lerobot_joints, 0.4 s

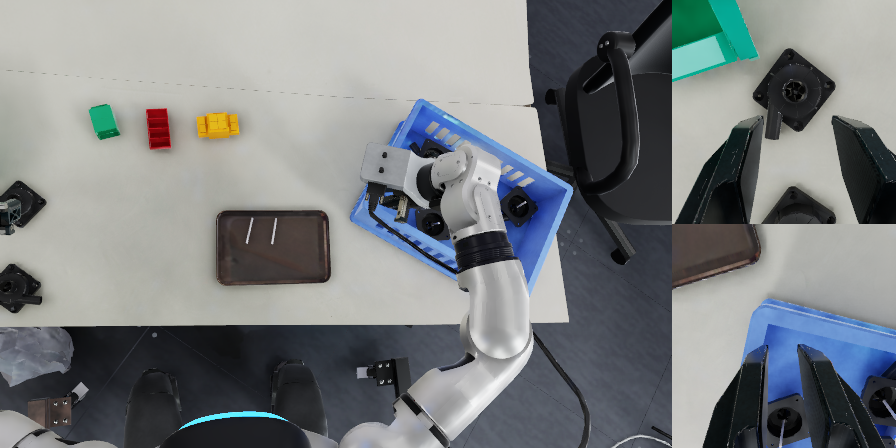R joints -96 -70 86 31 35 19 75, 331 -221 126, 9 30 -95, 96 -29 0, 16. L joints -60 67 -26 27 -52 76 -14, 338 305 71, 41 -2 -91, -6 -100 0, 39. Camera 141 3 860, 20 -19 -96, -6 -98 18
{"right_j1.pos": -96.0, "right_j2.pos": -70.0, "right_j3.pos": 85.9, "right_j4.pos": 31.0, "right_j5.pos": 35.5, "right_j6.pos": 19.4, "right_j7.pos": 74.7, "right_grip.pos": 19, "left_j1.pos": -59.9, "left_j2.pos": 66.6, "left_j3.pos": -25.6, "left_j4.pos": 27.3, "left_j5.pos": -51.9, "left_j6.pos": 76.4, "left_j7.pos": -14.1, "left_grip.pos": 47}

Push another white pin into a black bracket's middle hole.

{"right_j1.pos": -96.9, "right_j2.pos": -53.7, "right_j3.pos": 87.0, "right_j4.pos": 38.1, "right_j5.pos": 24.7, "right_j6.pos": -7.9, "right_j7.pos": 77.1, "right_grip.pos": 18, "left_j1.pos": -59.9, "left_j2.pos": 66.6, "left_j3.pos": -25.6, "left_j4.pos": 27.3, "left_j5.pos": -51.9, "left_j6.pos": 76.4, "left_j7.pos": -14.1, "left_grip.pos": 49}
